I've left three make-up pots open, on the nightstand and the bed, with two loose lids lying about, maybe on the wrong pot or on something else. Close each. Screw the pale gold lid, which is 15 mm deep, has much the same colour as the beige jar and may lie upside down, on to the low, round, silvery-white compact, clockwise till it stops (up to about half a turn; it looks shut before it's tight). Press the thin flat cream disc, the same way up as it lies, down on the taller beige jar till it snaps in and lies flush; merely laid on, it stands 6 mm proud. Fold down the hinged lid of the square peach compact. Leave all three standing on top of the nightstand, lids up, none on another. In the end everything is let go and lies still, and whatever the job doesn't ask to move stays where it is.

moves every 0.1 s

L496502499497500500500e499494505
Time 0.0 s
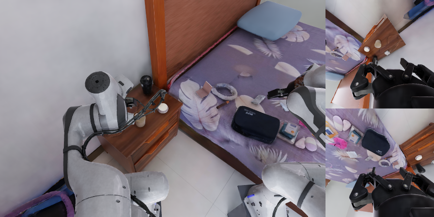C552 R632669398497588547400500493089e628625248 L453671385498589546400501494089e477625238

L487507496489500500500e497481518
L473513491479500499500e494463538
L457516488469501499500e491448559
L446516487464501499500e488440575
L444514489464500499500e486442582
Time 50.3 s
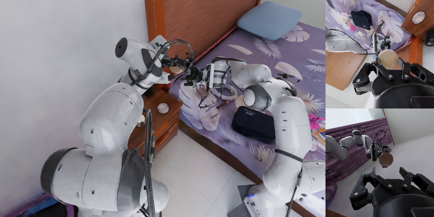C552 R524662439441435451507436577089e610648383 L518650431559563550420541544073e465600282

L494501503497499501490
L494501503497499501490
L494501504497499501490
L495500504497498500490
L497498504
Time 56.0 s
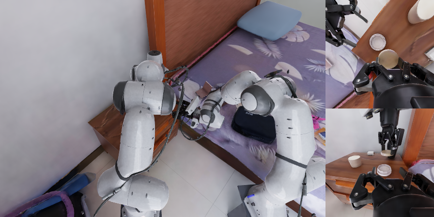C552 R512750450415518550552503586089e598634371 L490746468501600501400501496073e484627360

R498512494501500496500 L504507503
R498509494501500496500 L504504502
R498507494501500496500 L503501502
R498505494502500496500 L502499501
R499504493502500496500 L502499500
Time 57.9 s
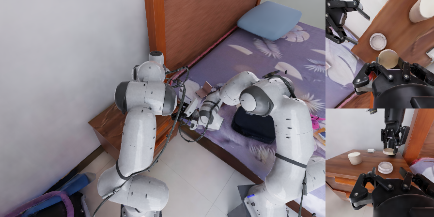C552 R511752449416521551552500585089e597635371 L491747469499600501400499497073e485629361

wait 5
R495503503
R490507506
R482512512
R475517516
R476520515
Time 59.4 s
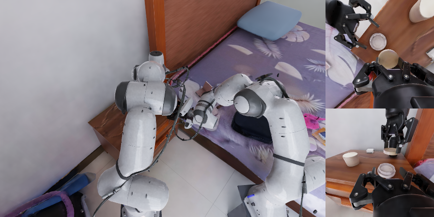C552 R504756454416520551552500585089e594641374 L491747469499600501400499497073e485629361

R485517511
R485516510e496520509
R485516510e496520509
R487515509
R490514510
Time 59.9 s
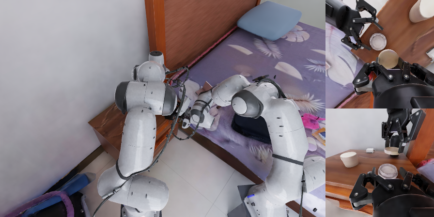C552 R500758455416520551552501585089e593644375 L491747469499600501400499497073e485629361

R492514509
R493513508
R494512507
R495511506
R495511505
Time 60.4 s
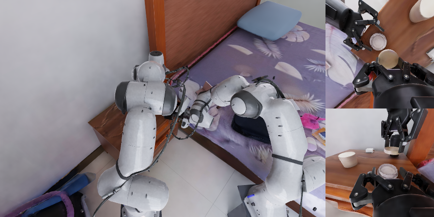C552 R499758456416520551552501585089e592646376 L491747469499600501400499497073e485629361

R496511505
R496510504
R497507503
R498504501
hold
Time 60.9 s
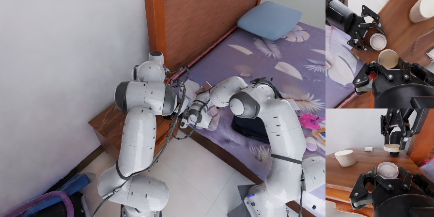C552 R498761458417521551553501585089e592648377 L491747469499600501400500497073e485629361

hold
R500498499
R500498499
R501498498
R501499498
R501499498
R501499498
R501499498
R501499498
R501499498500499500460
R501499498500499500460
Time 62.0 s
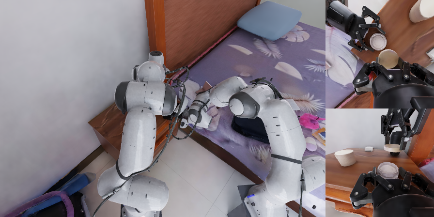C552 R498761458416521551552500585082e592649377 L491747469500600501400500497073e485629361

R501499499500500500460
R501499499500500500460
R501499499500500500460
R501499499500500500460
hold
hold
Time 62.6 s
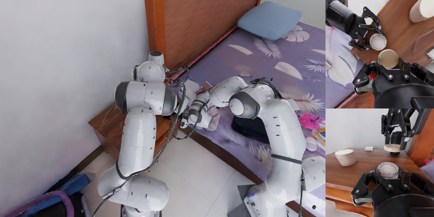C552 R498761457416521551552500586077e592649377 L491747469500600501400500497073e485629361

hold
hold
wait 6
L505502494
R500500501 L509505488
R500501501 L515509479
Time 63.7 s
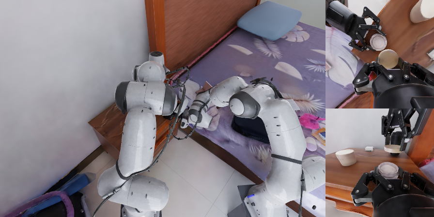C552 R498761457416521550552500586077e592648377 L492748468500600500400500497073e485629361

R500502501 L519511473
L516507477
L516504476
L514500477
L513499477501497500490
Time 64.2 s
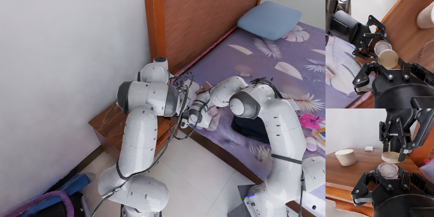C552 R498761457416521551552500586077e592648377 L498753461500600498400500499073e487628360

L511498479501497500490
L508499483502497500490
Re505503504 L506501486502497501490
Re505503504 L505502488502497501490
L505503489502497501490
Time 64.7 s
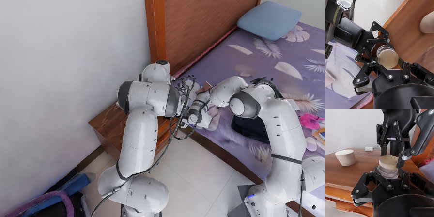C552 R498761457416521551552500586077e592648377 L500755457500600497400500499073e488627359

R499502500 L505502490503497501490
R499502500 L504502492503497501490
R499502500 L503502493502497501490
L502500494502497500490
L502499496502497500490
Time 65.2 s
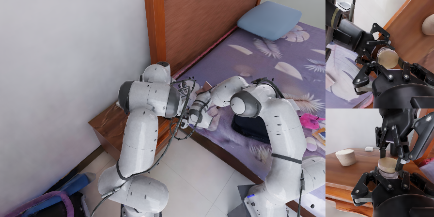C552 R498761457416520551552500586077e593649378 L501757456500600498400500499073e488627359

L502498497502497501490
L502498497502497501490
L502498497502497501490
L502498497502497501490
L501498497502498501490
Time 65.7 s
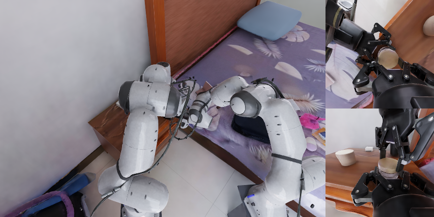C552 R498761457416520551552500586077e593649378 L501757456501600498400500497073e489627359

L500498497
L499498497
L498498498
L498498499
L497498500
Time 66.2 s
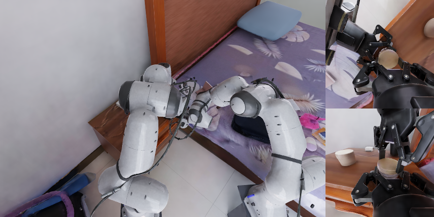C552 R498761458416521551552500586077e593649378 L502757455500600500400500496073e489626358

L497499501
L498499501
hold
hold
hold
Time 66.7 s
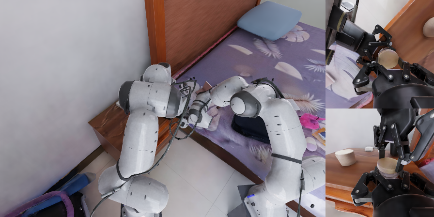C552 R498761458416521551552500586077e593649378 L501757455500600500400500497073e489625358

L499504500
L499508500
L499511500
L500510501
L500512503
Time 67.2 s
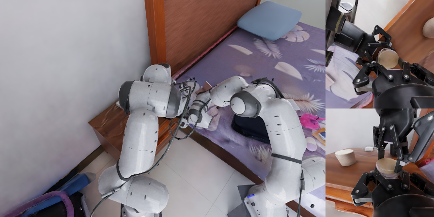C552 R498761458416521551552500586077e593649378 L501757455500600500400500497073e489625358

L500515503
L500518503
L500519502
L500519502
L500518502
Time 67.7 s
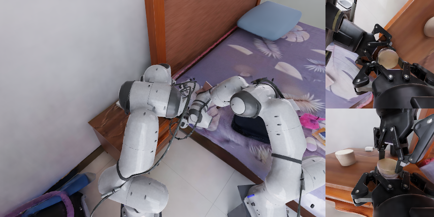C552 R498761458416521551552500586077e593649378 L501758455500600501400500497073e489626358

L500517500
L500515500
L500511500
L500511500
L500511500
L500511500
L500511500
L500511500
L500511500
L500511500
L500511500
L500511500
L500510500
L500510500
L500510500499511499490
L500510500499522500490
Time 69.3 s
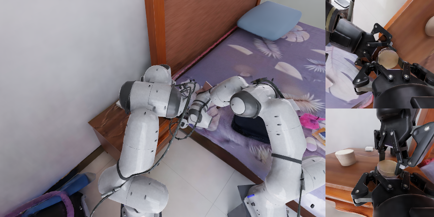C552 R498761457416521550552500586077e593649378 L501759455499600501400499501073e489627358

L500510501499532500490
L500510501499536499490
L500510501499538499490
L500510501499539499490
L500510501499540499490
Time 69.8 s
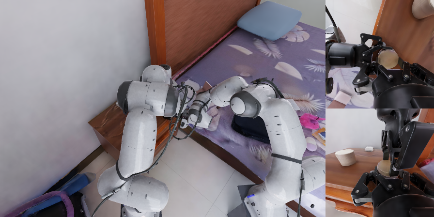C552 R498761457416521550552500586077e593649378 L501760455498600501409498542073e487627359

L500509500499540499490
L500509500499540499490
L500509500499541499490
L500509500499541498490
L500509500499540498490
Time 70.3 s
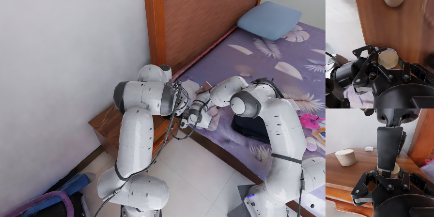C552 R498761457416521550552500586077e593649378 L501761455499600501440499580073e484627360

L500506500499528498490
L500504500499517499490
L500504500499509499490
L500504500499506499490
L500504500499504499490
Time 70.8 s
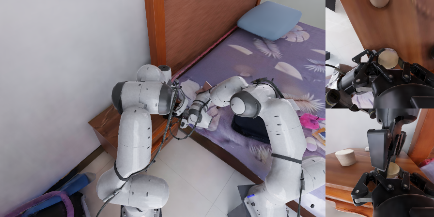C552 R498761457416521550552500586077e593649378 L501761455499600501454499589073e482627360

L500504500499503499490
L500504500499503499490
L500504500
L500504500
L500504500
L500504500
L500504500
L500504500
L499502502
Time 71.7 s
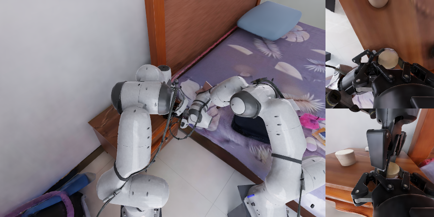C552 R498761457416521550552500586077e593649378 L501761455499600501455499589073e482627361

L499501505
L499501505499501500516
L499501505499501500516
L499501505499501500516
L499499505499501500510
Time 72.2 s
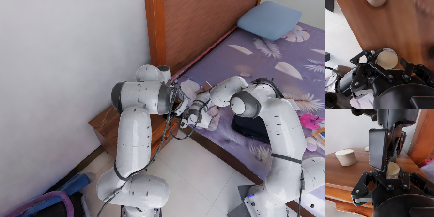C552 R498761457416521550552500586077e593649378 L501763456499600501456499590088e482628362

L501496501
L501493501
L501492501
L500492501
L499494501
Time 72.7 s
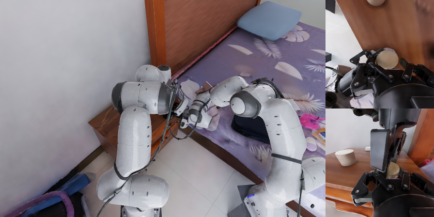C552 R498761457416521550552500586077e593649378 L501762456499600499456500590088e482629362

L499495500
L498496500
L499492499
L500488498
L499489497500492500500
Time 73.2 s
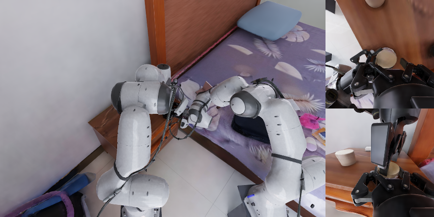C552 R498761457416521550552500586077e593649378 L501760457499600499456500590088e481628362

L498493496500483500500
L498497495500471499500
L499500495500463499500
L500501495500459500500
L501500495501457501500
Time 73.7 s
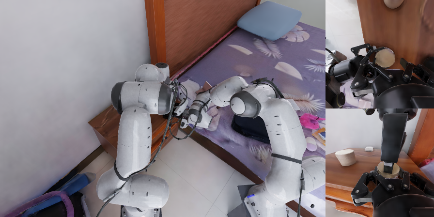C552 R498761457416521550552500586077e593649378 L499759457500600499428501570088e482628361

L503500495501456501500
L504500495501455500500
L503499496501455500500
L501499496501455500500
L500502496501462501500
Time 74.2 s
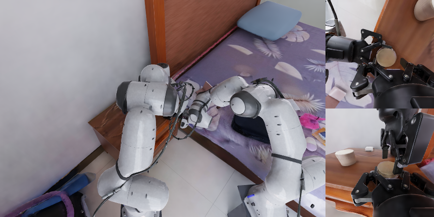C552 R498761457416521550552500586077e593649378 L500759457500600499403500525088e486628360

L501505495501469501500
L501507494501474500500
L501507495501480500500
L500506498502487500500
L500504500502491500500
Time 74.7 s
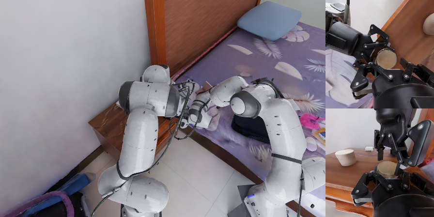C552 R498761457416521550552500586077e593649378 L500761455500600497400500502088e488628360

L501503501503494500500
L501503502503495500500
L502503502503495501500
L502502502502496501500
L502502501
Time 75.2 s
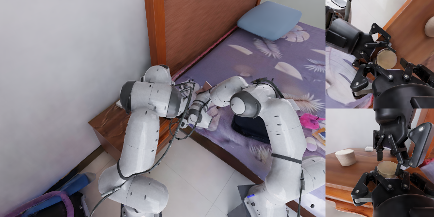C552 R498761457416521550552500586077e593649378 L500761455500600499400500497088e490627359

L501501501
L501501502
L501501502
hold
hold
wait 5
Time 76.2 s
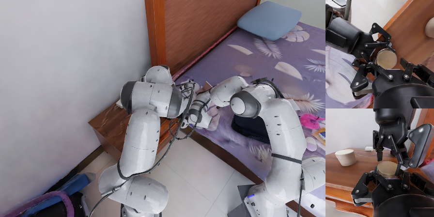C552 R498761457416521550552500586077e593649378 L500761455499600499400499496088e490627359

L501501503500500500460
L502501505500500500460
L502501504500500500460
L497502501500500500460
L496503500499500500460
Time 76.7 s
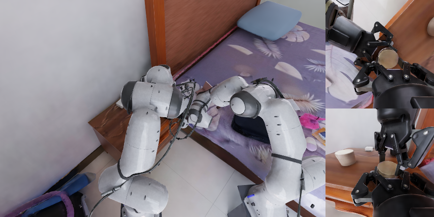C552 R498761458416521551552500586077e593649378 L501761456500600500400500497073e491628359

L496503500499500500460
L498505499499500500460
L500506498
L501506497
L501506497499511500490
L501506497499522500490
L501506497499532500490
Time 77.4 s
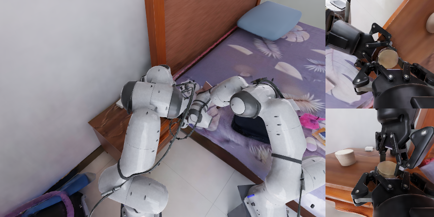C552 R498761458416521551552500586077e593649378 L501761456500600500400500506073e490628359

L501506497499537500490
L500506497500540500490
L500506497500541501490
L500506497500541501490
L500506497500541501490
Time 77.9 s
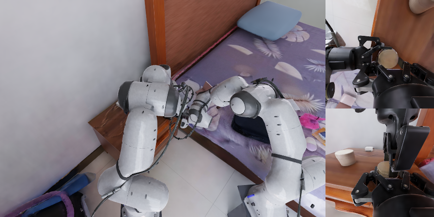C552 R498761458416521551552500586077e593649378 L502761456500600500413500550073e487628360

L500506497500541500490
L500506497500541500490
L500506497500541500490
L499506497500541501490
L499506498500531501490
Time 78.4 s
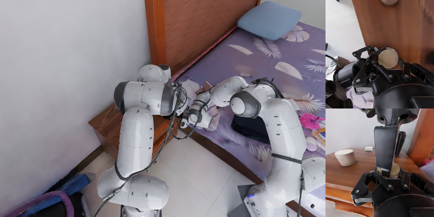C552 R498761458416521551552500586077e593649378 L502761456501600500443501582073e484627360

L499506498500521501490
L499506498500514501490
L499506498500510501490
L499506498500508501490
L499506498500507501490
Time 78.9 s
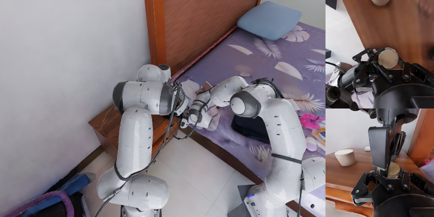C552 R498761458416521551552500586077e593649378 L502761456501600500452501588073e483627361

L499506498500505501490
L499506498500505501490
L499506498500504501490
L499506498500504501490
L499506498500504501490
L499506498500504501490
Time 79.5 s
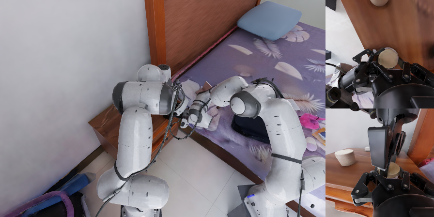C552 R498761458416521551552500586077e593649378 L502761456501600500454500589073e483627361

L499506498500503501490
L499506498500503501490
L497504500
L496502503
L496502503500503500516
L496502503500503500516
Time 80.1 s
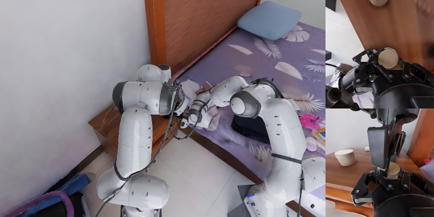C552 R498761458416521551552500586077e593649378 L502761456500600500455500589076e483628361

L496502503500502501516
L496501503500501501510
L497498499
L498495499
L498494499
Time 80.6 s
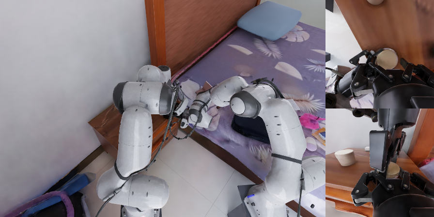C552 R498761458416521551552500586077e593649378 L501763457500600501457499590089e483629362

L498494498
L498495497
L499495497
L499496497
L500492497
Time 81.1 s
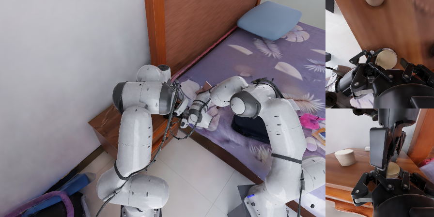C552 R498761458416521551552500586077e593649378 L501762457500600500457500590089e483629362

L500488498
L499490497500492500500
L497493496500483500500
L498497495500474500500
L498500495500468500500
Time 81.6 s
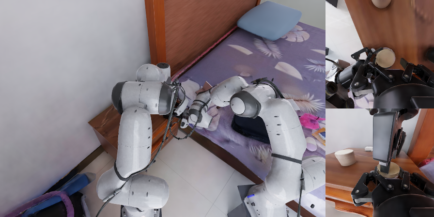C552 R498761458416521551552500586077e593649378 L500759457499600500444500583089e483627361

L500501494500465499500
L502501494500464499500
L503501495500463499500
L503500495500463500500
L503500496500463500500
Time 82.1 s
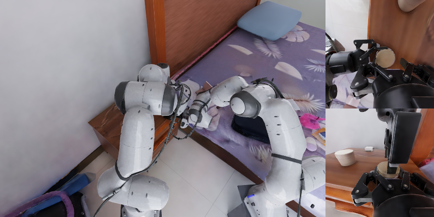C552 R498761458416521551552500586077e593649378 L500759457500600499415500552089e485627360

L503500496500463500500
L502503496500467500500
L502506496501472500500
L501510496501475500500
L502509498501482500500
